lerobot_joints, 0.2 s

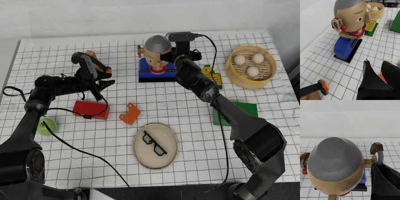R joints 32 108 -93 -48 37 59, 508 -103 253, 84 -1 -54, 0 -100 1, 8. L joints 6 95 -70 -69 60 109, 405 157 227, 43 -76 -49, -90 -42 -13, 24. Camera 4 3 857, 44 1 -90, -3 -100 -3
{"right_j1.pos": 32.1, "right_j2.pos": 107.6, "right_j3.pos": -93.3, "right_j4.pos": -48.1, "right_j5.pos": 37.0, "right_j6.pos": 59.4, "right_grip.pos": 8, "left_j1.pos": 5.9, "left_j2.pos": 95.5, "left_j3.pos": -69.7, "left_j4.pos": -69.3, "left_j5.pos": 60.3, "left_j6.pos": 109.3, "left_grip.pos": 24}

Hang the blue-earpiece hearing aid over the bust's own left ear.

{"right_j1.pos": 31.6, "right_j2.pos": 108.8, "right_j3.pos": -94.6, "right_j4.pos": -46.7, "right_j5.pos": 36.3, "right_j6.pos": 58.0, "right_grip.pos": 3, "left_j1.pos": 5.9, "left_j2.pos": 95.5, "left_j3.pos": -69.7, "left_j4.pos": -69.3, "left_j5.pos": 60.3, "left_j6.pos": 109.3, "left_grip.pos": 23}
